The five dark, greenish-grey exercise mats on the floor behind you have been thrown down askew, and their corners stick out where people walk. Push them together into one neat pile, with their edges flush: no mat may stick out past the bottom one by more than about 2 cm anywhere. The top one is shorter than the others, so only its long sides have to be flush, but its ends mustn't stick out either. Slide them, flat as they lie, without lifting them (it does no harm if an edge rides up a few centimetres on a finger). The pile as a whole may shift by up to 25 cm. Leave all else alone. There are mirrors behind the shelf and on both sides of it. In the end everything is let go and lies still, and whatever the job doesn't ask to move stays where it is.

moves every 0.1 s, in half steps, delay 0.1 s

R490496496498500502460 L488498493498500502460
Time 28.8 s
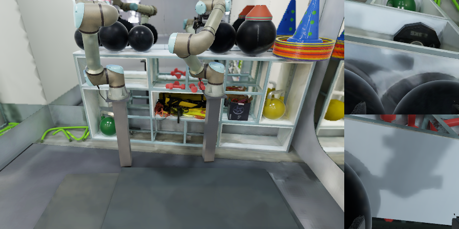C527 R559540697496588548400499494088 L336541708497588548400500494088

R480494493498498504460 L475498483498498504460
R453486484494498510460 L444492461496498508460
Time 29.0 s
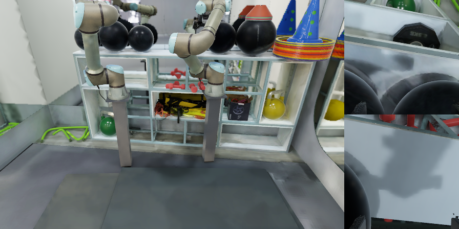C527 R558540696495588547400498494078 L335541708497588547400500494079

R435480477493496514460 L421490444494496510460
R410472464487496519460 L394484419491496512460
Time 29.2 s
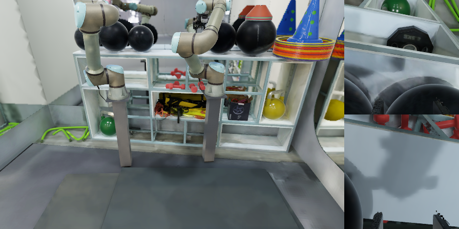C527 R553539695492588546400495493050 L330540704494589546400497493051

R402470458485494521460 L386484407489496515460
R395470447483494521470 L383482391487496515465
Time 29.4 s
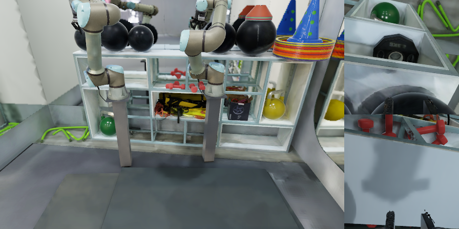C527 R545536692486590542401488492022 L321539697490590543401493492027

R397472443483494519486 L389484387487496515481
R401472432481496515495 L398484377486496511493
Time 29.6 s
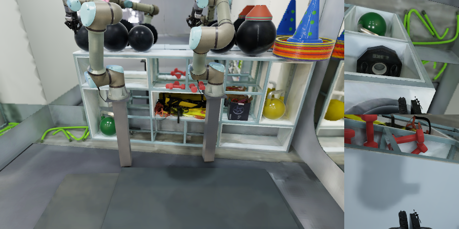C527 R536533687479590537402481491003 L311538687485591539401488491004

R405474430479496513500 L404484372486496511500
R410474422478496509500 L416484366486496509500
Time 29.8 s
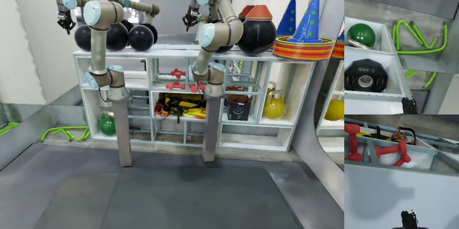C527 R527531681475592531403476491000 L301536676482592535402484491000

R414476416478496509500 L422486363484496509500
R420476408480496505500 L433486355484496507500
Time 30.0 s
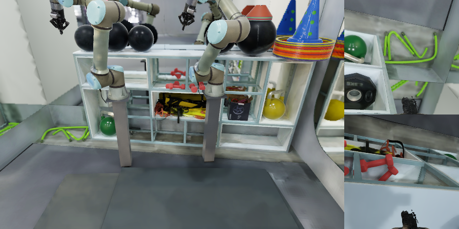C527 R519529674471593525404473491000 L294535664479593531402481490000

R423478403480496505500 L439486353484496505500
R429478395480496501500 L451486348486498505500
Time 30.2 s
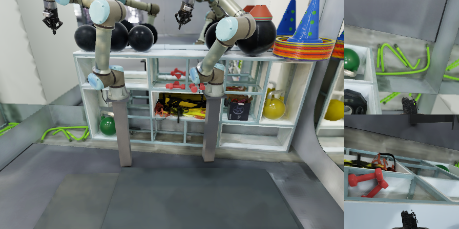C527 R513527668469593520405470492000 L289534654477593527403479490000

R433480391480498499500 L459486346486498503500
R441482383480498497500 L471486343486498503500
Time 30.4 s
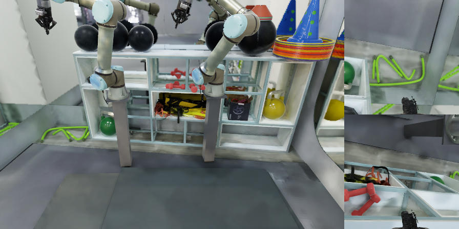C527 R505525656469594512405469493000 L283533637475594522403477490000

R446484380482498497500 L479486343486498501500
R458484372484498495500 L491488342486498499500
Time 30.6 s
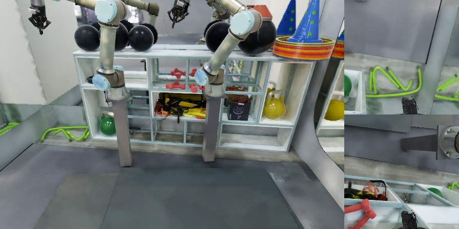C527 R500523645469595506405470494000 L281532623475595517403476491000

R464484370486498493500 L499488340486498499500
R474486363486498491500 L511488341486498497500
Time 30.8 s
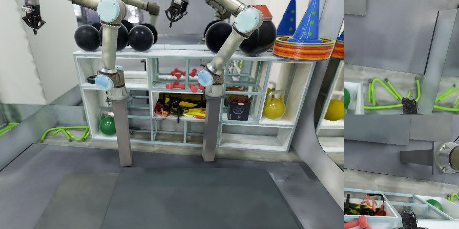C527 R496522634471596501404471495000 L280531609475596513403476491000

R480488361486498491500 L519488341488498497500
R491490356488498491500 L531488342488498495500
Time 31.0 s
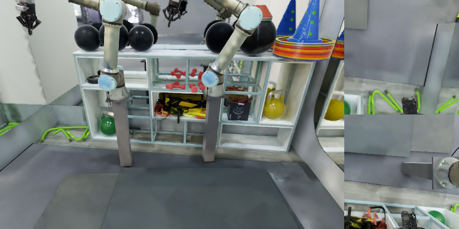C527 R494520625473596498404473495000 L280530598475596510403476491000

R499490356492498490500 L537488344490498496500
R513490353493498488500 L547488350490500494500
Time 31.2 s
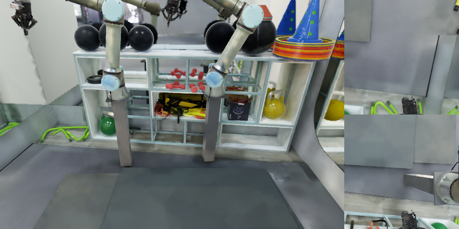C527 R493519608476597493403476496000 L284529580477597505403478492000

R521492351493498488500 L555488351492500494500
R535494350493498488500 L566488357492500492500
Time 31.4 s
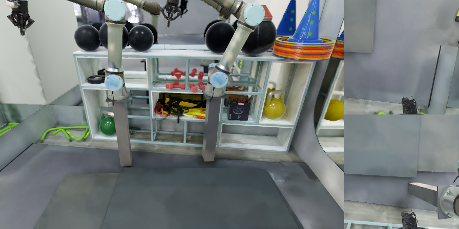C527 R494518595480598490402479496000 L288528567479598502403479492000

R543496350495498488500 L574490358492498492500
R557496353497498488500 L582490366494500492500
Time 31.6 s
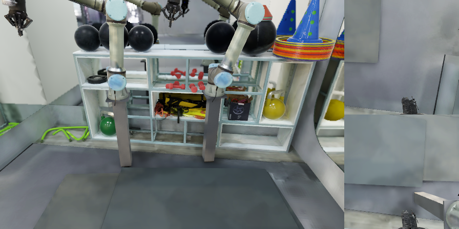C527 R497518581483598488402483496000 L294527554481598500402481493000

R564498357499498488500 L586490372494500492500
R576498362502498490500 L593490380496500492500
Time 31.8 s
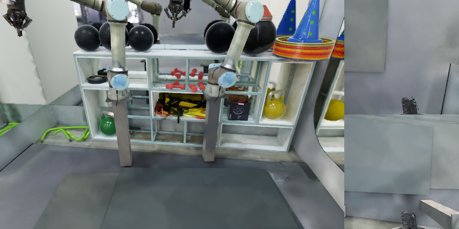C527 R502518568487598487401487495000 L302526542483599498402483493000

R582500366502500490500 L597492385496500492500
R596500373502500492500 L603492393498500492500
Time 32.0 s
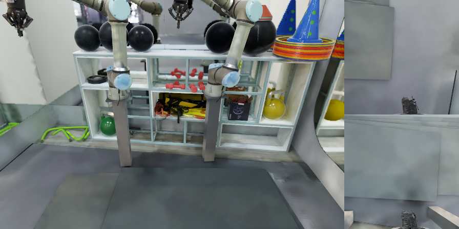C527 R509517556491599488401490495000 L310525531486599496401486493000

R601502379504500492500 L606492401498500492500
R611502389506498492500 L610492411500500492500
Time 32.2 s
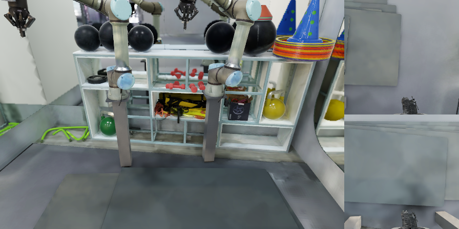C527 R518518544493599488400493495000 L319525522488599495401488493000

R615504393506498492500 L612492415500500492500
R624506402504498494500 L617492423500500492500
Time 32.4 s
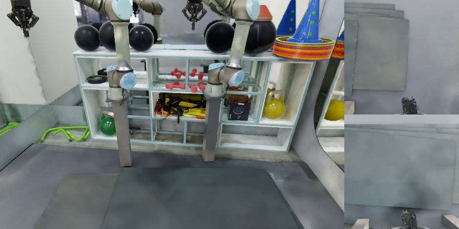C527 R528518534496599490400495494000 L329524514491599495401490493000

R628506408504500496500 L617492429500500492500
R634506420506500496500 L619492436502500492500
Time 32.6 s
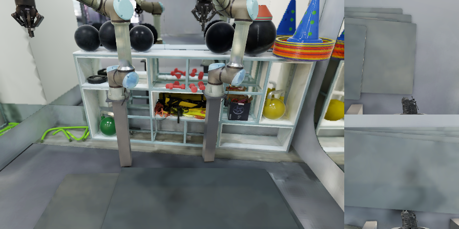C527 R536518527498600491400497494000 L337523508493600495401492493000

R639506426508500498500 L619492442502500494500
R643508437508498498500 L622494450502500494500
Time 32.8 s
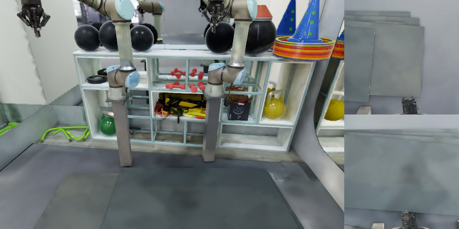C527 R551519518499600493400499494000 L350523501496600496400495493000

R648510443506498500500 L624494454502500494500
R636508456504500498500 L612494463504500494500
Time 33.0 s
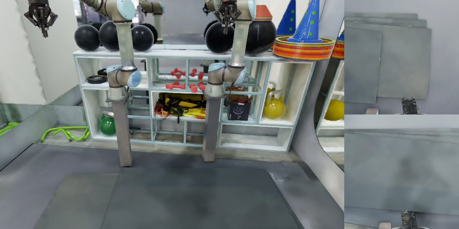C527 R564519513500600495400499493000 L361522497497600496400497493000

R622508462504500500500 L601494469
R585504476 L569498481
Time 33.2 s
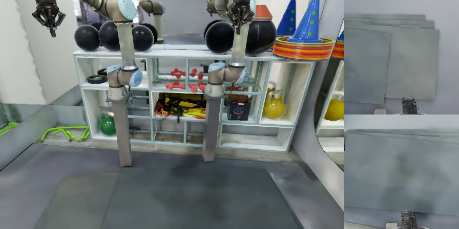C527 R577520509500600496400500493000 L371522493499600497400499493000

R559504483 L547498486502500498500
R524502493 L520498495
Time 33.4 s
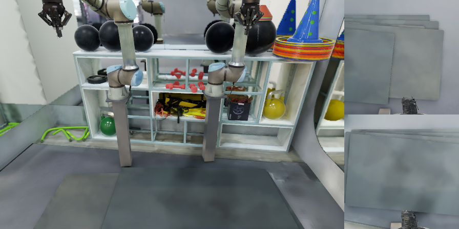C527 R585521506500600497400500493000 L378521492499600498400499493000

R510502498 L508498498
hold
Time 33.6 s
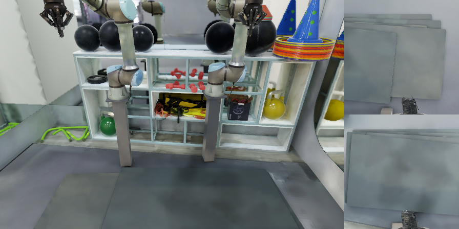C527 R587521506500600497400500493000 L379521491500600499400500493000

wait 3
R506512500502502500500 L494512498500498500500
R514524499502506500500 L488524497500494500500
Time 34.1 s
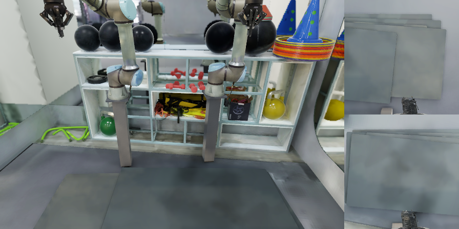C527 R587521506500600497400500493000 L379521491500600499400500493000

R538558502502514500500 L468558495500486500500
R552582504500520500500 L454580494498480500500
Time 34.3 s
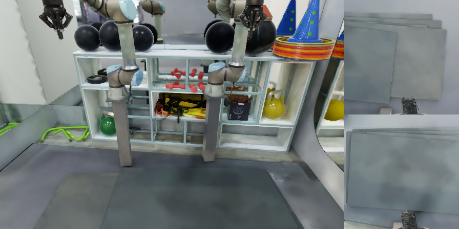C527 R588524506500600498400500495000 L378524491500600499400500490000

R572612505500528500500 L438612491500472500500
R578624504500530500500 L431622489500468500500
